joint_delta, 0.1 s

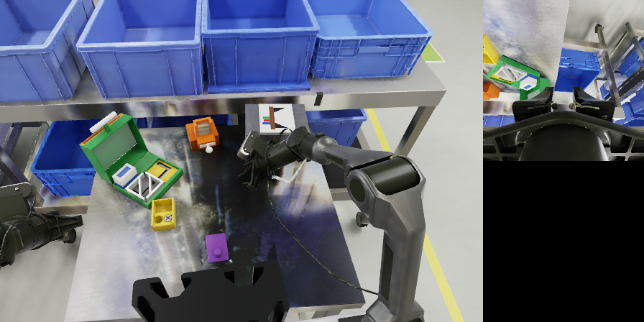R joints 13 115 -76 50 36 -86, 441 -99 44, 34 55 -77, -87 49 -3, 34. L joints 8 56 -38 -3 36 3, 266 332 160, 64 8 -77, -12 99 0, 27. Camera -116 -6 739, 65 -9 -76, -14 -99 0

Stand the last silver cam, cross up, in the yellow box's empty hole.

R494501510517511488501 L500500500500500500501
